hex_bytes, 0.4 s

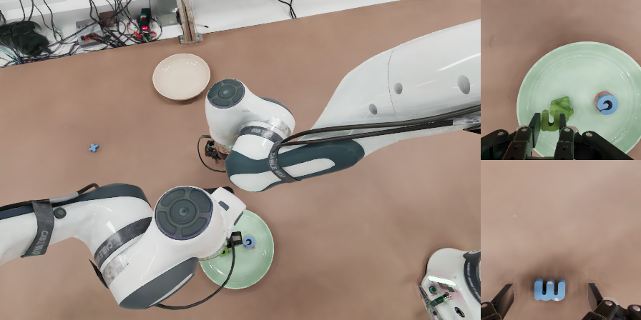R -27 733 288, 0 100 -1, 96 0 -29, 84. L -62 665 48, 0 100 -1, 99 0 13, 22. Camera 747, 0 92 38, 100 0 0

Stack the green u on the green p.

7FC8028008008008000007FC802849800800800FFD
